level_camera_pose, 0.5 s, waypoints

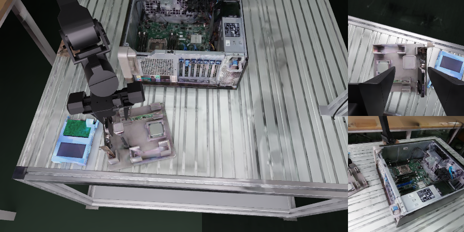R -165 574 289, 8 93 -35, -98 1 -20, 57. Camera 749, 0 89 46, 100 0 0
R459643322508593465402501480057

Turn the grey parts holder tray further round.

R460655319508593465402500478057
